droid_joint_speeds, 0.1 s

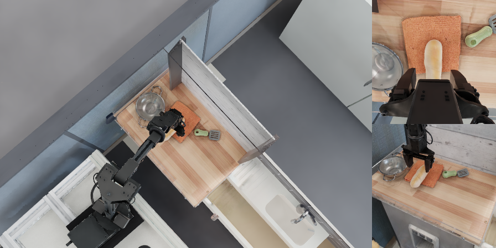R joints 16 13 20 2 54 8, 310 91 64, 0 0 -100, 12 -99 0, 56. Camera 201 -87 1411, 11 11 -99, 76 -65 1

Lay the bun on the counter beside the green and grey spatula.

[0.00, 0.00, 0.02, 0.00, -0.03, 0.00, 0.00]
